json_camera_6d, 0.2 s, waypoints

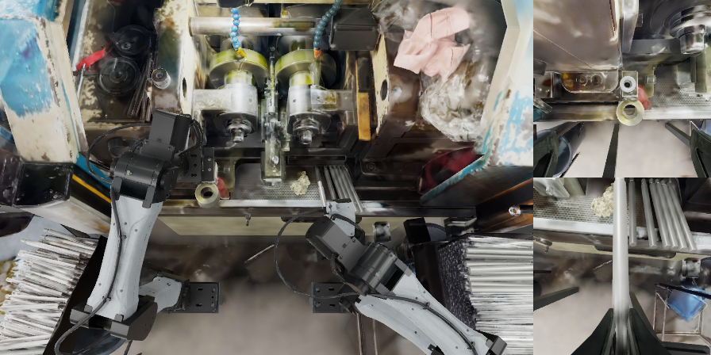R 151 133 870, -6 -15 99, 99 -9 4, 12. L -178 -35 809, 0 -13 99, 100 0 0, 98. Camera 1064, 0 -32 -95
{"right": {"position": [0.151, 0.133, 0.870], "rotation": [-0.085, -0.984, -0.159, 0.995, -0.093, 0.044], "gripper": 0.012}, "left": {"position": [-0.178, -0.035, 0.809], "rotation": [0.003, -0.992, -0.130, 1.000, 0.002, 0.004], "gripper": 0.098}}

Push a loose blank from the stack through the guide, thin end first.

{"right": {"position": [0.112, 0.108, 0.868], "rotation": [-0.081, -0.954, -0.288, 0.993, -0.101, 0.057], "gripper": 0.000}, "left": {"position": [-0.178, -0.035, 0.809], "rotation": [0.003, -0.992, -0.130, 1.000, 0.002, 0.004], "gripper": 0.098}}
